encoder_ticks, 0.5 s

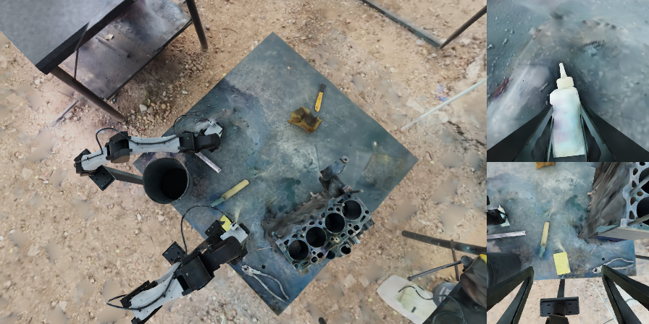R joints -13 77 98 -83 -5 -11, 278 -358 315, 48 -2 -88, -1 -100 1, 98. L joints -37 146 121 -37 -22 -37, 514 9 17, 57 6 -82, 10 -99 0, 37. Camera 377 -316 1249, 11 11 -99, 70 -72 0
1899,2923,3164,1105,1989,1922,98,1632,3713,3425,1622,1792,1626,37

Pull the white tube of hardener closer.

1899,2923,3164,1105,1989,1922,98,1632,3713,3425,1622,1792,1626,73
